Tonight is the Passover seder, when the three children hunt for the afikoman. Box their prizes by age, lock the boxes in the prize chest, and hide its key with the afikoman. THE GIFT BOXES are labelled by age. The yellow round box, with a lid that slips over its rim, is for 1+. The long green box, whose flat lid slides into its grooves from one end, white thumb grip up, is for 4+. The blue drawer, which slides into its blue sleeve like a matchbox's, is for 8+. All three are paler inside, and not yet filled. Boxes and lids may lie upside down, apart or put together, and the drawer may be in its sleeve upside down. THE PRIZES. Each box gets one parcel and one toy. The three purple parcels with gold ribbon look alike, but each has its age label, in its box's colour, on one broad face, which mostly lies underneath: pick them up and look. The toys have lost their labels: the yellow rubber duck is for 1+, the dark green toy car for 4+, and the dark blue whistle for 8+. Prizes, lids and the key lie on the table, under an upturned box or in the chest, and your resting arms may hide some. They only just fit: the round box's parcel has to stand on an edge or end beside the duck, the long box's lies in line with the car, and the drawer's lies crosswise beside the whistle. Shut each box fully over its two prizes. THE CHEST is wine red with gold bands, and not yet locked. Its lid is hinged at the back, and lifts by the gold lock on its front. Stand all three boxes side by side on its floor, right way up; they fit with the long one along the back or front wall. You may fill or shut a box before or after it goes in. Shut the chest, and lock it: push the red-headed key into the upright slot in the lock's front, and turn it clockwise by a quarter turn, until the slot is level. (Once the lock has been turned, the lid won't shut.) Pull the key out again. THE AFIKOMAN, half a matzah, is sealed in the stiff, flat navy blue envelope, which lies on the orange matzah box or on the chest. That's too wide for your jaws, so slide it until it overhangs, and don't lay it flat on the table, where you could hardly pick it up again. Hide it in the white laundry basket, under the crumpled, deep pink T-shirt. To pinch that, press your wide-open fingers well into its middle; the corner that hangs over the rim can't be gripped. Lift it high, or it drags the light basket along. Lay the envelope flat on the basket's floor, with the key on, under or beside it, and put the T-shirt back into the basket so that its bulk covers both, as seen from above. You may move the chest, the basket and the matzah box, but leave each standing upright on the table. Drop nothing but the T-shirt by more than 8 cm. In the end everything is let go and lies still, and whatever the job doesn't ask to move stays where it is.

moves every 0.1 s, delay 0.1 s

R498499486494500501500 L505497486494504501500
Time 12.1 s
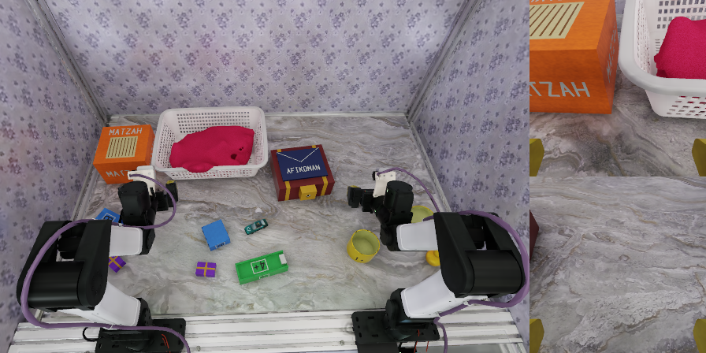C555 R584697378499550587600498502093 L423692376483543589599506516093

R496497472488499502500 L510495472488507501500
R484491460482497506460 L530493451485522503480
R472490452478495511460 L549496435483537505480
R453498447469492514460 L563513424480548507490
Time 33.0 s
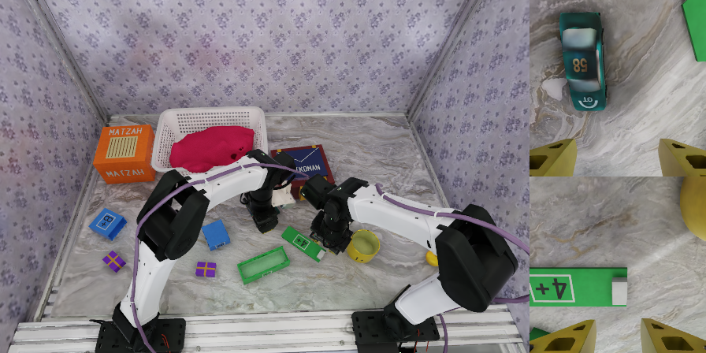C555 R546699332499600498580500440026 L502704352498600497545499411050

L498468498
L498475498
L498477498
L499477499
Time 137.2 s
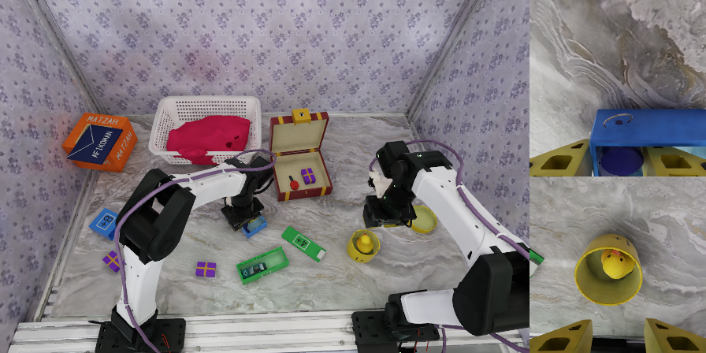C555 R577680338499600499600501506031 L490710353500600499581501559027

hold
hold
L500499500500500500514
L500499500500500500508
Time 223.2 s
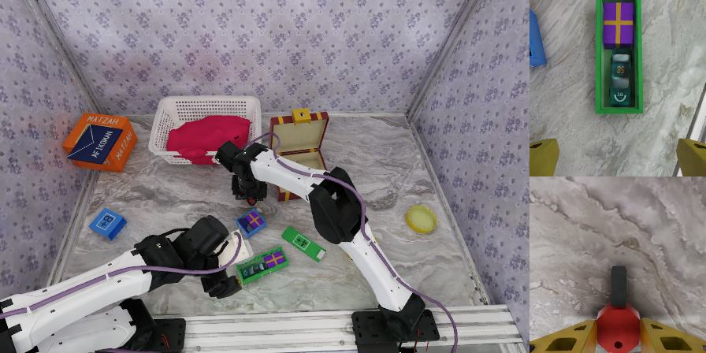C555 R494711376499598519600501496025 L486691313546587520540500408073

R502499501
hold
hold
hold
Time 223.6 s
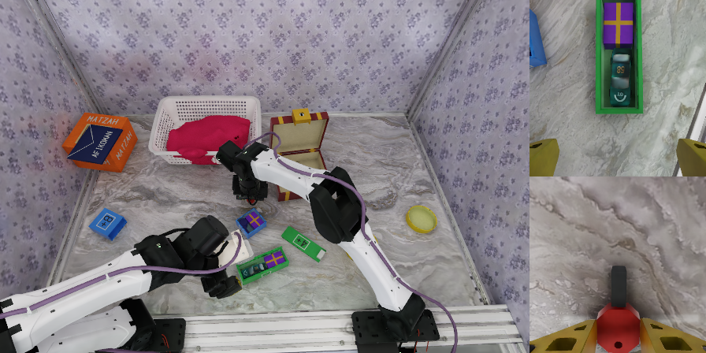C555 R494711376500598518600501496025 L486691313546587520540500408073

hold
R500499501500500500522
R500499500500500500522
R500499501500500500515
hold
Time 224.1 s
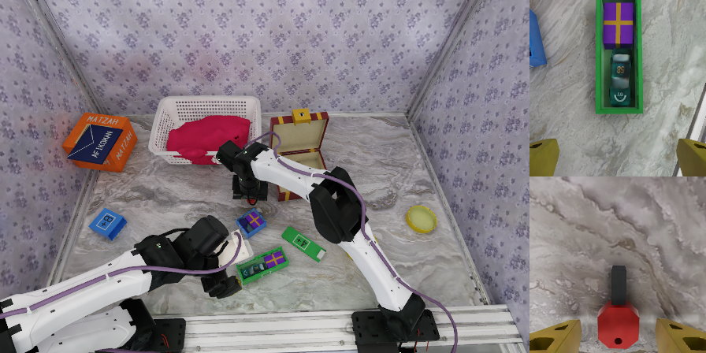C555 R494710376500598518600501496045 L486691313546587520540500408073

hold
hold
R503492495499500499500
R505483490498500497500
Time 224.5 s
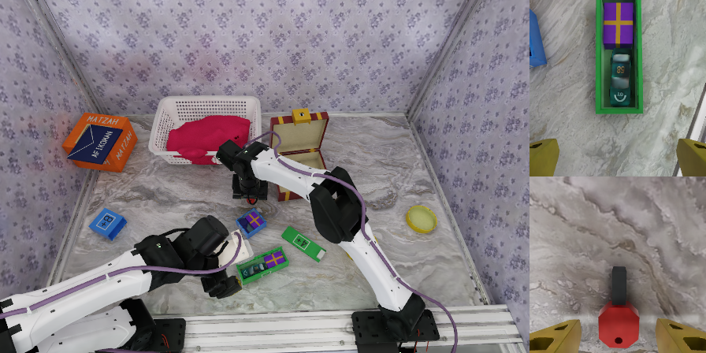C555 R494710377500598519600501496045 L486691313546587520540500408073

R505467487498500498500
R502452487
R497448489501500501500
R494446493503500503500
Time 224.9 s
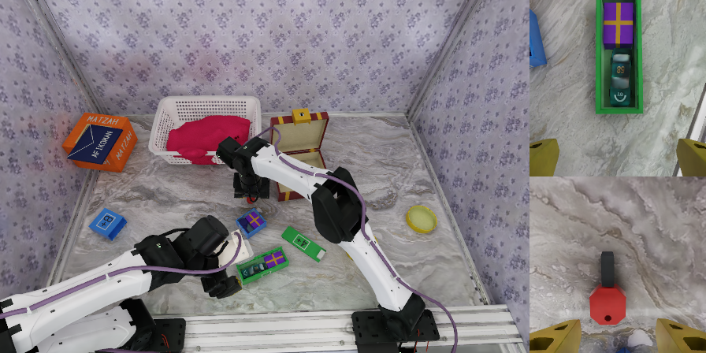C555 R496707375503599516600498496045 L486691313546587520540500408073

R495457493504500503500
R497471491502500502500
R498479491
R497480493
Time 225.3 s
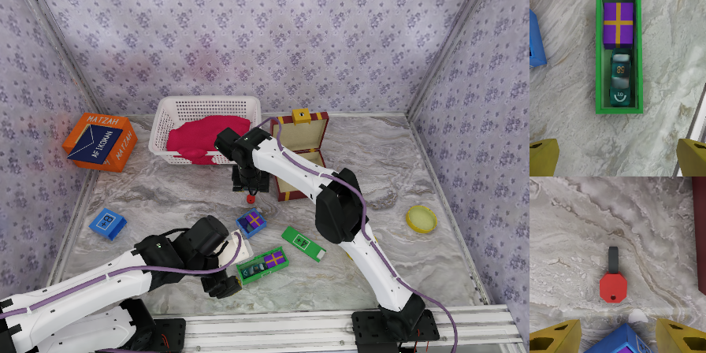C555 R496698375502599516600499497045 L486691313546587520540500408073

R496480494503500503500
R495481495503500503500
R495482496503501503500
R497487497502501502500
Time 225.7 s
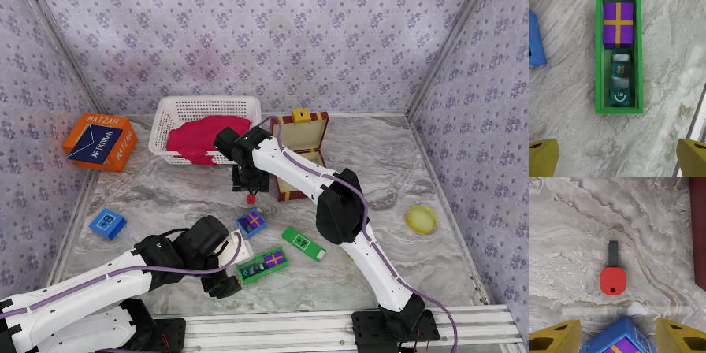C555 R495695374501599517600499497045 L486691313546587520540500408073

R500495498
R502501500
R503503500
R502503500
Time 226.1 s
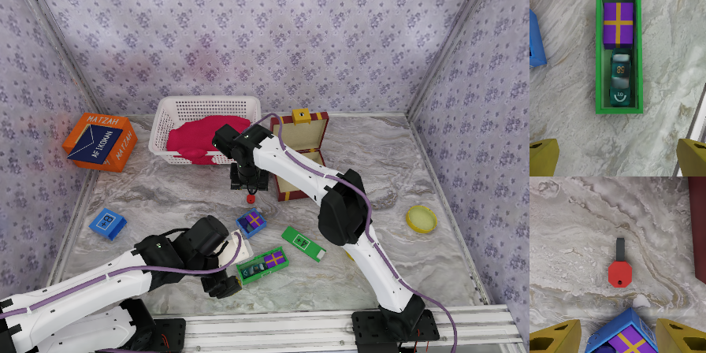C555 R494692373499598519600502497045 L486691313546587520540500408073

R502503500
R502503500
R502503500
R502503500
R501501501
hold
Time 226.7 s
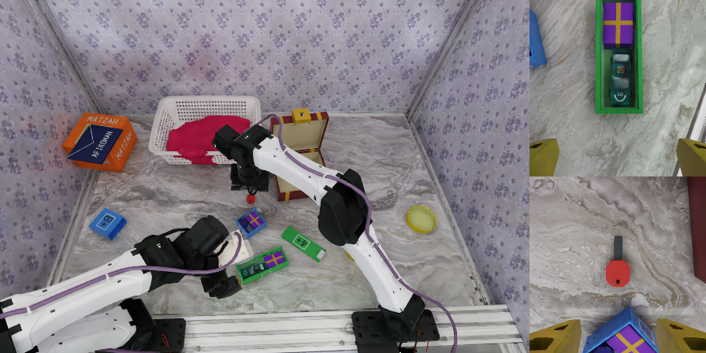C555 R495693373500598518600501496045 L486691313546587520540500408073

hold
hold
R501500498503493504517 L511508507502499497500
R503499496505487507517 L522516513504499495500
R512496487507479509509 L526528515504498495500
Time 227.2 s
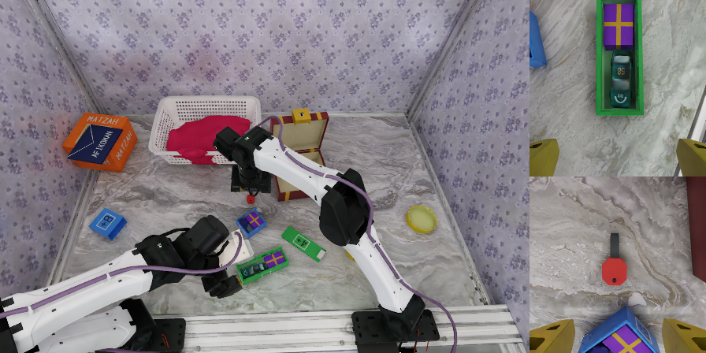C555 R497695371502599516600499498057 L487691314546586520540500408073

R511488487510474514500 L525534512503499496500
R518487482511470516500 L518532508502498498500
R523489479512467516500 L513528506501498500500
R529494473514463515500 L508517505
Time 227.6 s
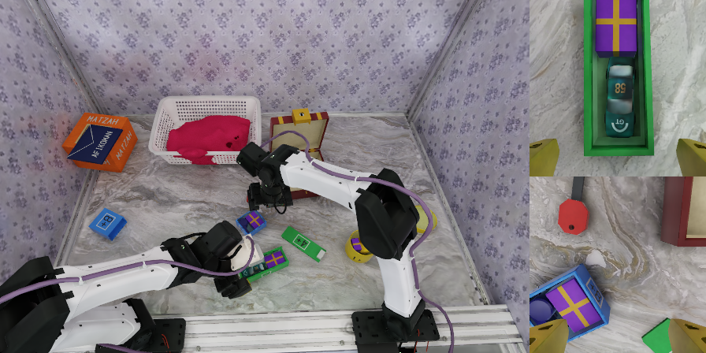C555 R510695359495598517598502519062 L492703316546587518539499408073

R532496468515460514500 L505509504502498499500
R535497464517458513500 L502503503502498498500
R536496463519457512500 L501503502
R536496463520459511500 L499504501
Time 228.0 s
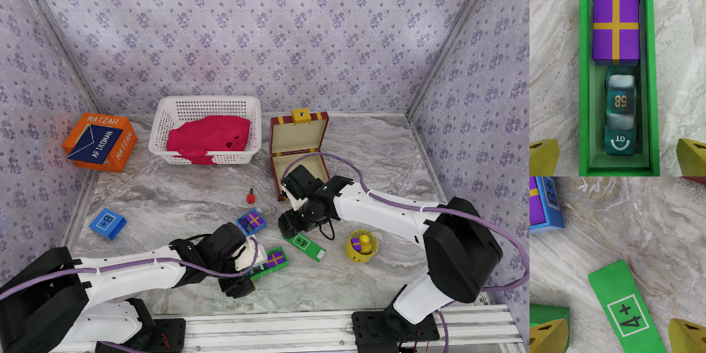C555 R530697343481596520586507550062 L494705317547586519539499408073

R536497463520461510500 L498504500
R525496475518470509500 L498504500
R517496484515479507500 L499503500
R502496495509485506500
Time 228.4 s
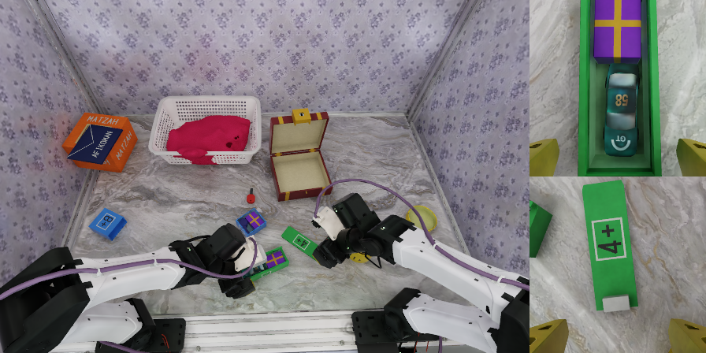C555 R546697330468591527568502573062 L494706317547586519540499408073

R495498499505490504500
R491499501502492504500
R491500501502494504500
R492500501501494504500
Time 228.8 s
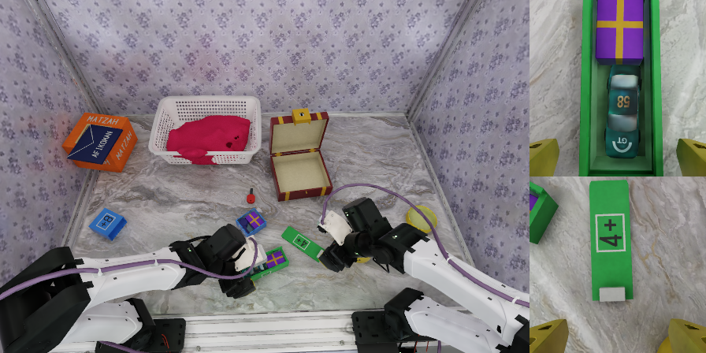C555 R548696329465589529563499577062 L494706317547586520541499409073

R492500502501495504500
R492498504502496503500
R494499504502498503500
R496499503
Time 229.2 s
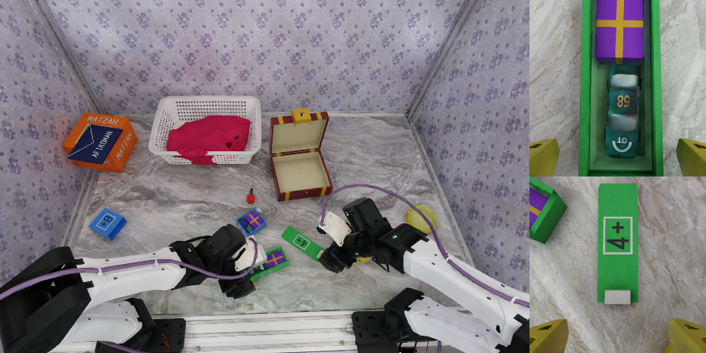C555 R547696329462588528560501580062 L494706317546586520541499409073

R498500502
hold
hold
hold
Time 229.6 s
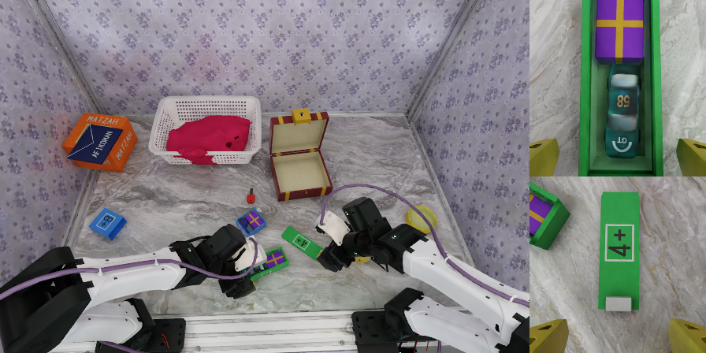C555 R546696330460587529559501581062 L494706317546586520541499409073

hold
hold
R501501499 L500500500500500501467
R501502499 L500500500500500501467
R501502499 L500500500500500500483
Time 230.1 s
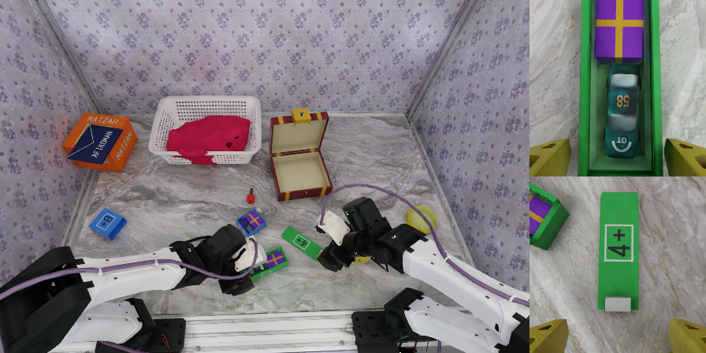C555 R546696330460587529559501580062 L494706317546586520541499409058

L499499500500500500492
R493505509503501501500 L496489498499500502492
R485510518505501503500 L492480495498500504492
R481520520504501502500 L496467498499500502490
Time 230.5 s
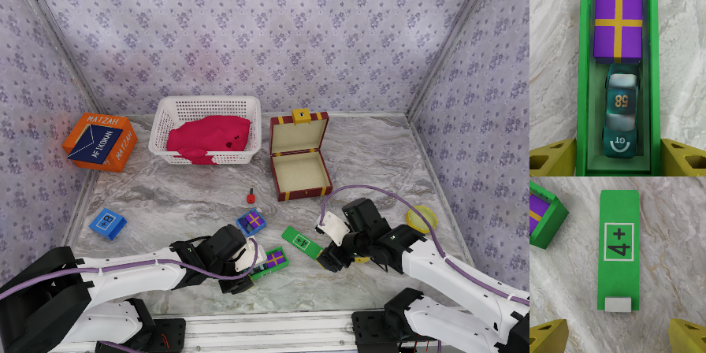C555 R545698330460587529559501580062 L493706316546587520540499409049

R480524520504502502500 L502457502501500499490
R482520517505502502500 L507462505503500496490
R486516515505502502500 L508471505503500495490
R490514512504502501500 L504482503502500496490
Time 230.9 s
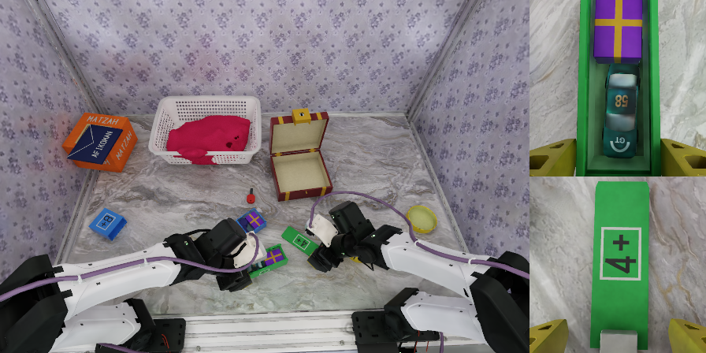C555 R541708333460588526559502581062 L492699316543588519541499409049

R493515509502502500500 L504485502502500497490
R495510506 L506483504503500496490
R496503505 L507482505503500495490
R498501502 L508483505503500495490
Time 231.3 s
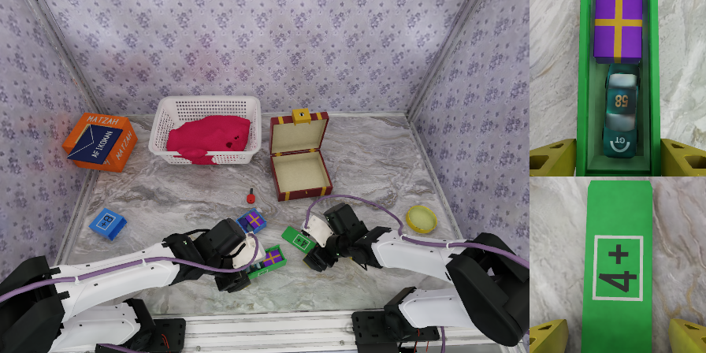C555 R539712334460587527559502581062 L492699315542589518541499409049

L507487504503500496490
L504494502
L502499501
hold
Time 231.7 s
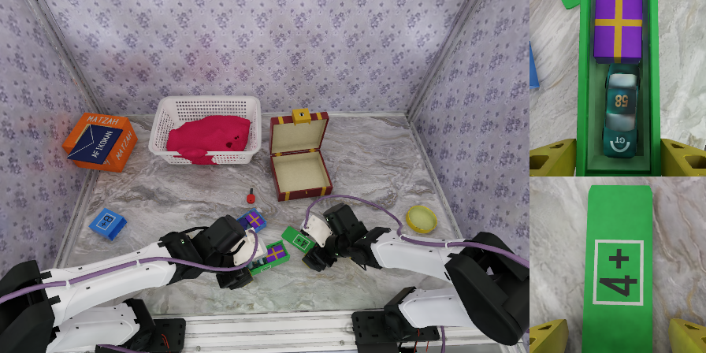C555 R539712335459587528559502581062 L493695317545587520541500409049

hold
hold
hold
hold
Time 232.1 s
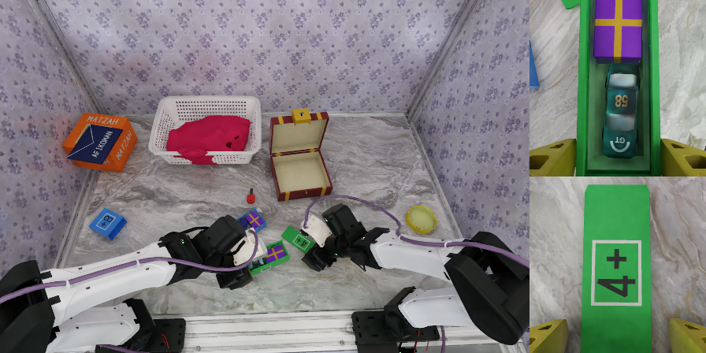C555 R539712335460587529560501580062 L493695317545587520541500409049

R500500500500500499471
R500500500500500499471
R501500500499500500485
R501500499499500500492
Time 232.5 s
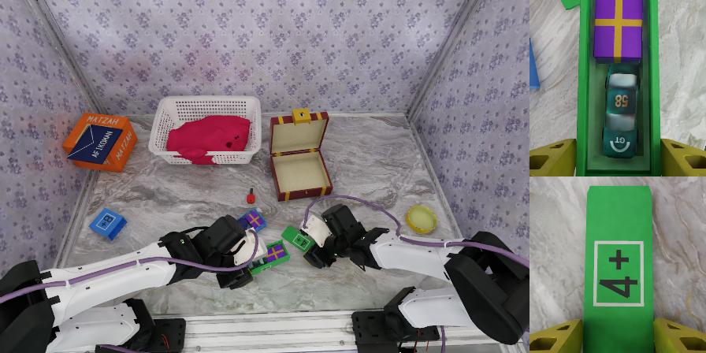C555 R538712335460587529560500580043 L493695317545587521541500409049

R501500499499500500492
R501501499499500499492
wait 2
R505491493496499497490 L503501507500518505490
R509482485493498495490 L506502514499535510490
R514465480493494495490 L512499533497552510490
R517452477494490497490 L514499543494563509490
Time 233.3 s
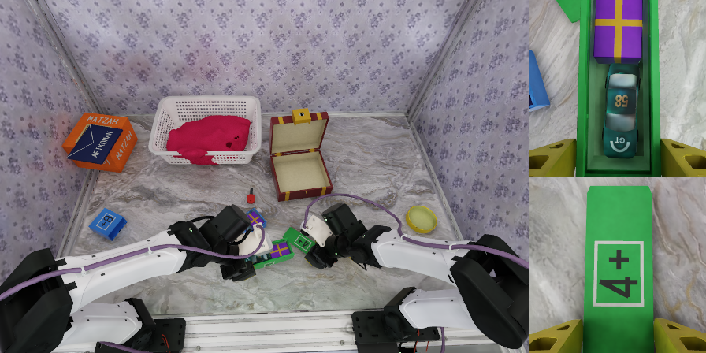C555 R540710333463589526560502580043 L497694323543589516527504404049

R525440477498484501490 L516497548492563502490
R533436473500479503490 L517496544490561495490
R538456475502479505490 L509500532490546494490
R534474480505479508490 L499510523490531497490
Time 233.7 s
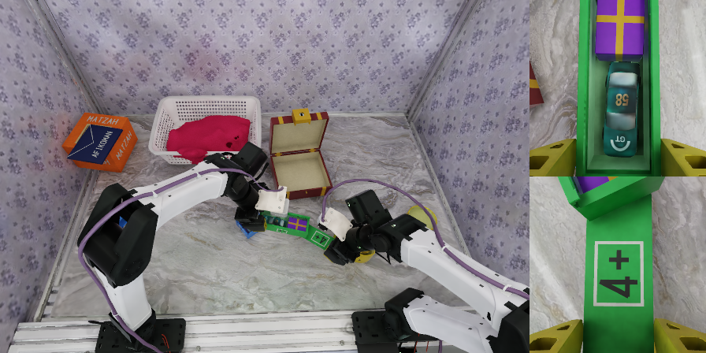C555 R552694331465591524556500583042 L508688351547588497476509403049

R510489490504483508490 L486518498488519502490
R488495498502487506490 L484515482486512503490
R478497497501488505490 L487507474486508501490
R483495500501493505490 L490502475487506500490
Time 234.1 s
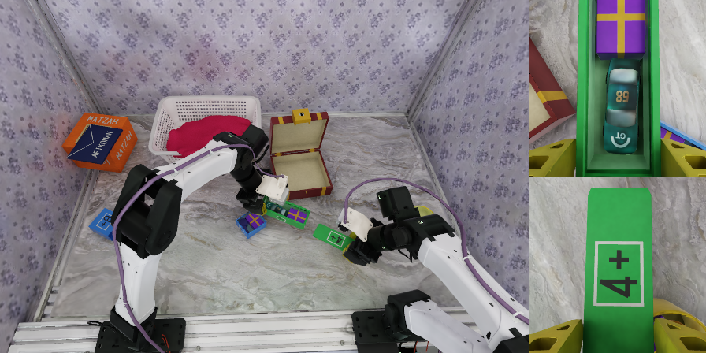C555 R558692329461589521549500587043 L508692359545589490460510409049

R489491504504497505490 L492502478487504499490
R490490505504497506490 L492503479487503499490
R490490505504497506490 L493503481488502499490
R491490505504497505490 L494503484490501500490
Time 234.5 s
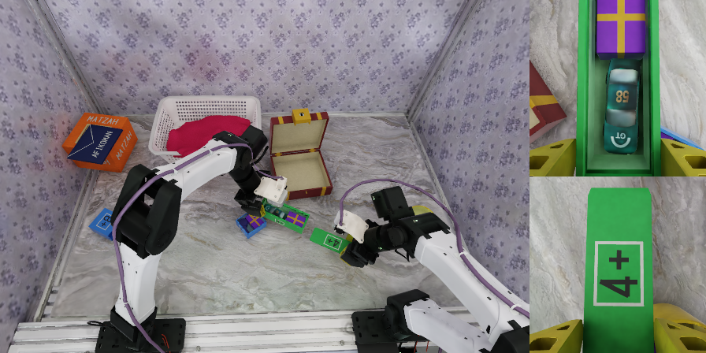C555 R557692328460590519546502589043 L507691357545588485457507410049

R492491505504498505490 L496503487492501501490
R494492504504498503490 L497503491495500501490
R496493503503499502490 L498502495497500501490
R498495502 L499501498
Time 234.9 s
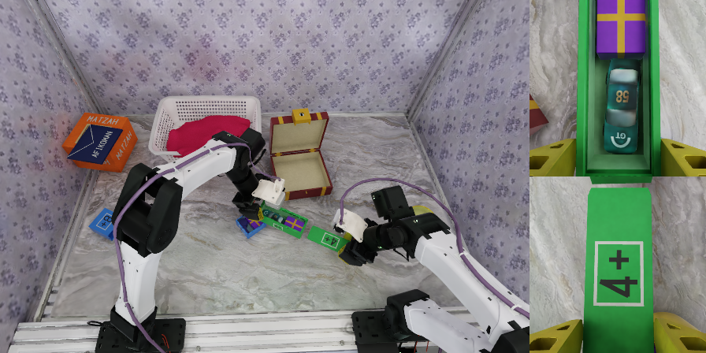C555 R555691329457588520545502589043 L506692354545586478456501410049

R499497502
hold
hold
hold
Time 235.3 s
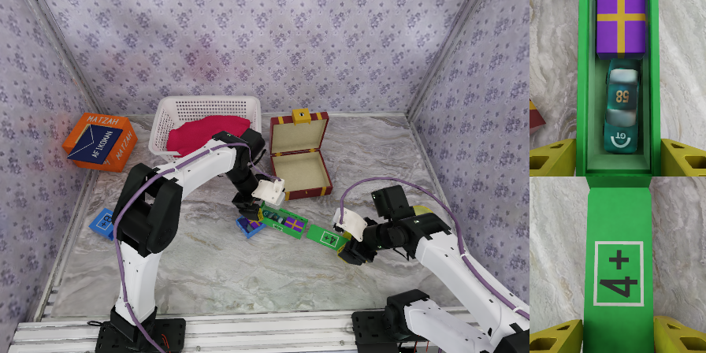C555 R555690329456587521544501590043 L506692353545586478456500410049

hold
L502502500
L505504499
L506505498
L507506497
L506505498
L506505498
L506505498
L506505499
L506504499
L506504499
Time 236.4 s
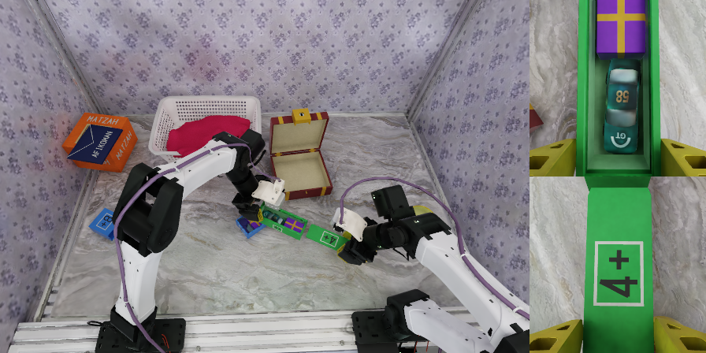C555 R555690329456587521544501590043 L506692353545586477456499410049

L505504499
L503503500
L501501502
L500501502
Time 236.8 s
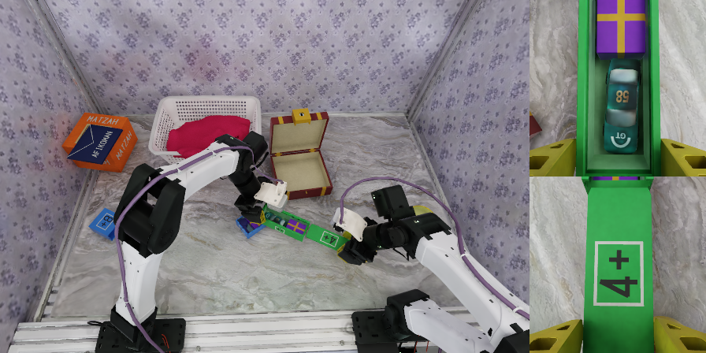C555 R555690329456587521545501589043 L508693352545586477456500410049

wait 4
L501500500
L503500499
L505500498
L506499497
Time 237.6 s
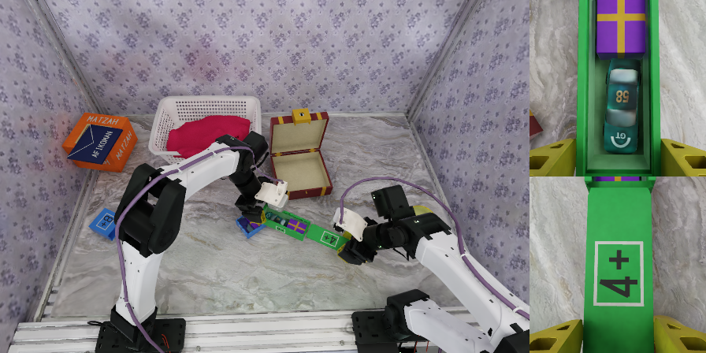C555 R555690329456587521545501589043 L508694353546586478456500410049

L507498497
L507498498
L506498498
L505498498
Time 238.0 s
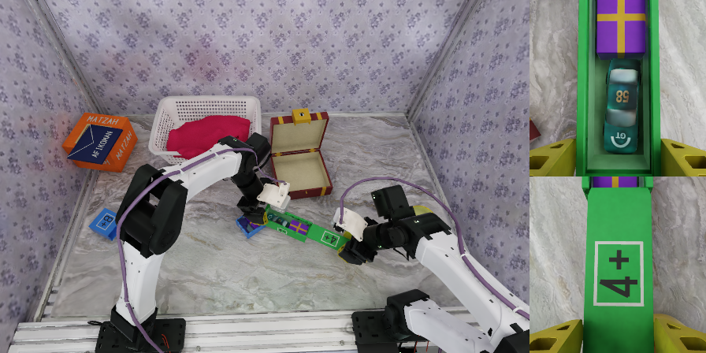C555 R555690329457588522545500589043 L509694352545586478457499410049

R498499499 L505498498
R498499499 L504498499
R498499499 L504498498
R498499499 L504498498
R498499499 L504498498
R498499500 L504497499
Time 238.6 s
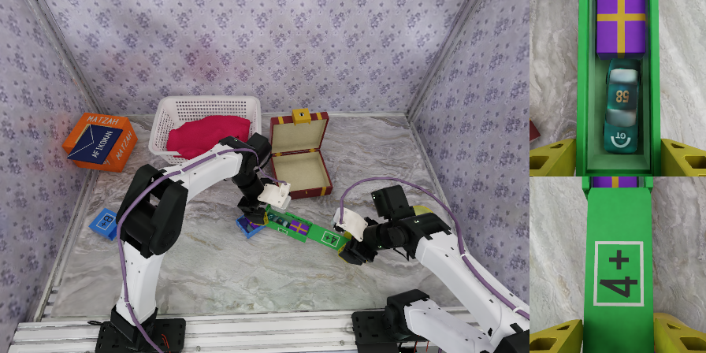C555 R556690329457588521545500589043 L510694352545587478457499410049

R498498500 L503497499
R498498501 L503497499
R498498501 L503497500
R498498501 L503497499
R498498501 L503497499
R498498501 L503497500
R498498501 L503497499
R498498501 L502497500
R498498501 L502497500
R498498501 L502497500
R498498501 L500497501
R498498501 L498497502
R498498501 L497497502
R498498501 L495497504
R498499501 L493498505
R498499501 L492498506
R498499501 L492498506
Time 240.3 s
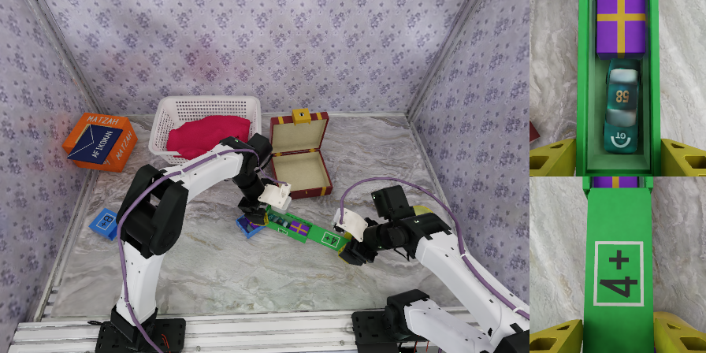C555 R555691329457588521546501589043 L510694351544587478457499410049

L492498505
L493497505
L493498504
L493497504
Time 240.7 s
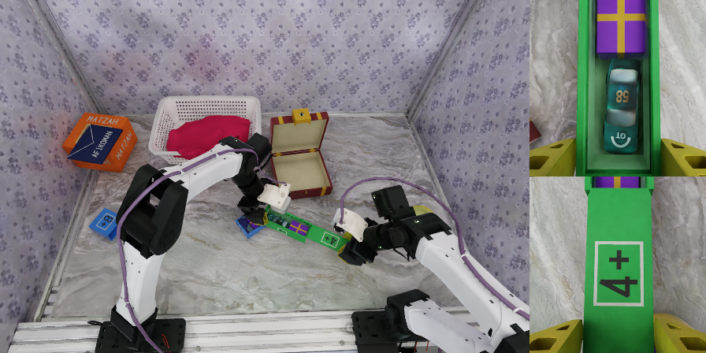C555 R555690329456588521545502589043 L510694352544587478456500410049

L493497504
L493498504
L495498502
R507506497498501496490 L495499502
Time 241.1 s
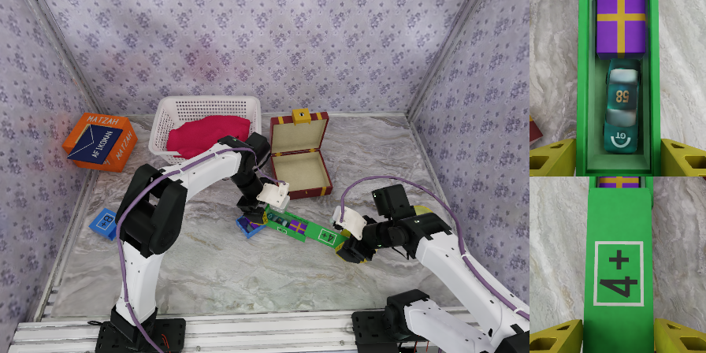C555 R553688330452585523543501590043 L509694352546586478456500410049

R510509494496502494490 L495500502
R510509494496502494490 L495500502
R510509494496503494490 L495500502
R509509494496502495490 L495500501
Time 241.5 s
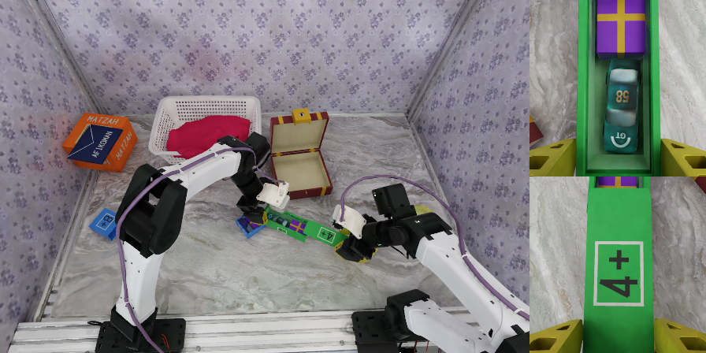C555 R553688331452584523543500590043 L509694352546586477455500410049

R507508494496502496490 L496500501
R505506495497501497490 L498500500
R503505496497501498490
R502504497
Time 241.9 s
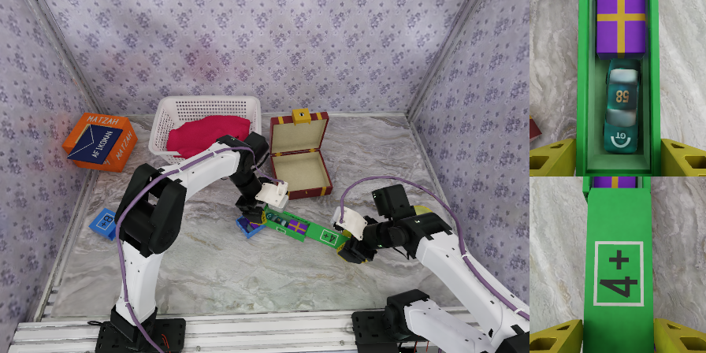C555 R554689330455586522544500590043 L509694352546586477456500410049

R501503498
R500502499
R499502499
R499502499
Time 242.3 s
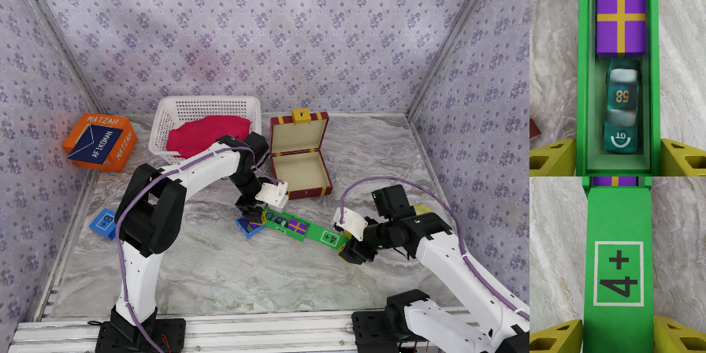C555 R555690329456587522544500590043 L508694352546586477456499410049

hold
hold
hold
hold
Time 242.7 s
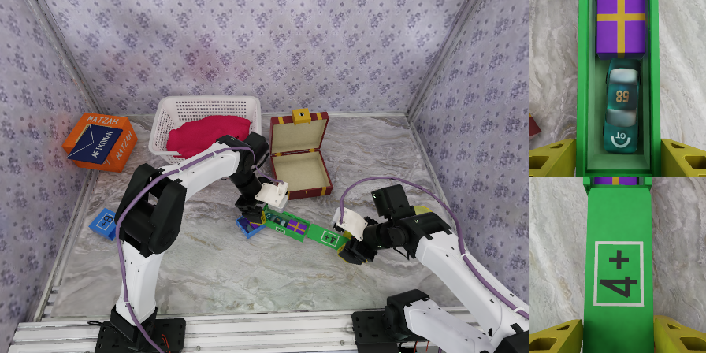C555 R555690329456587521544500590043 L508694352545586478456500410049

L501497500
L502496500
L502496500
L501497500
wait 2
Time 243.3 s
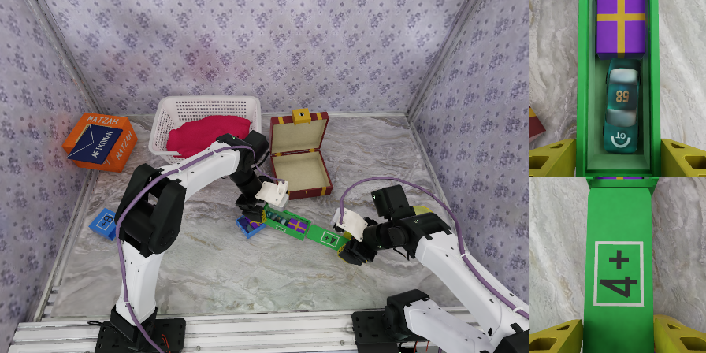C555 R555690329456587521544501590043 L508693353545586478456500410049

hold
L503500498
L505500497
L506500497
L507500497
L509500496
L511500495
L509500496
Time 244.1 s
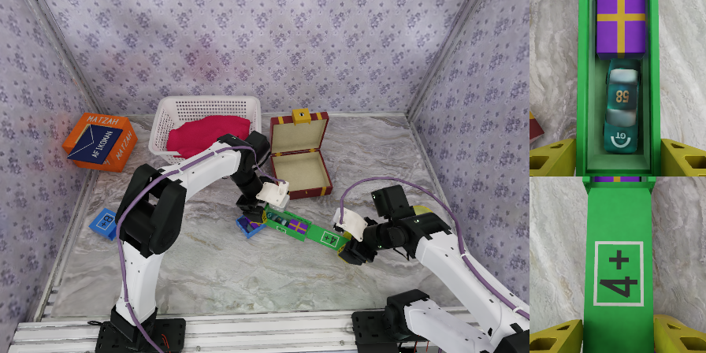C555 R555690329456587521545501589043 L509693352545587478456500410049

L507500498
L506500500
L505500500
L505500500
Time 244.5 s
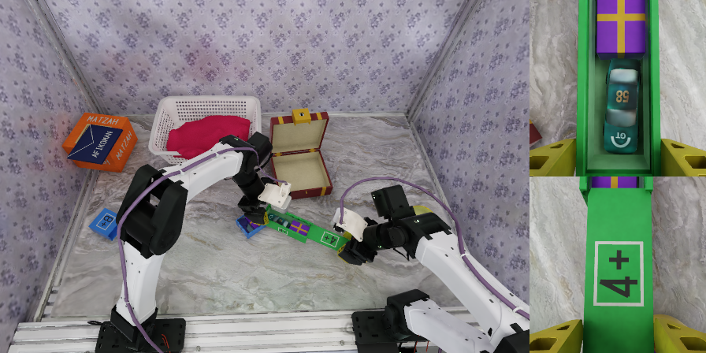C555 R555690329456587521545501589043 L510693351544587477456499410049

L505500501
L504500501
L503500502
L503500502
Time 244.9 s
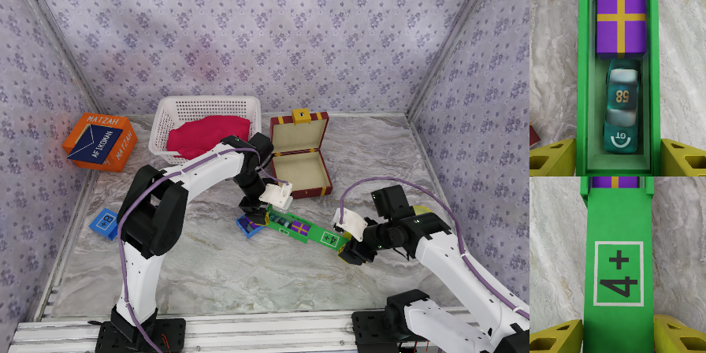C555 R555690329456587521545501589043 L511693351544587477456499410049

L502500502
hold
hold
hold
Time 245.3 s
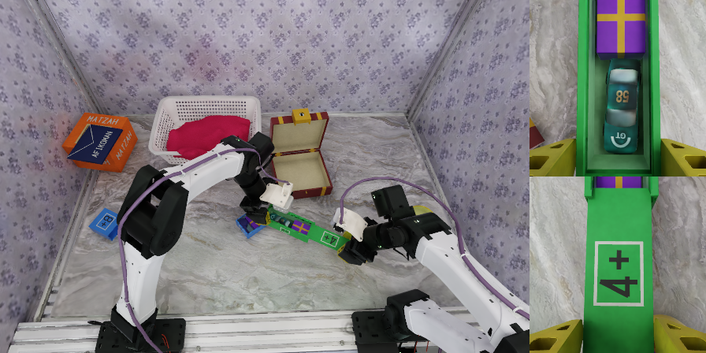C555 R555690329456587521545501589043 L511693351545587478456500410049

hold
R493499507502500503490
R487499513504499505490
R481499515504500505490
R479499515503500504490
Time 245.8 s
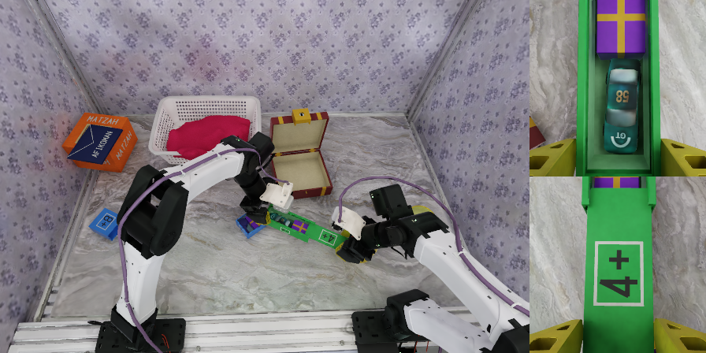C555 R553691331455586522544501590043 L511693351545587478456500410049

R478498515502501502490
R479498515
R479496515
R479494515 L502499499
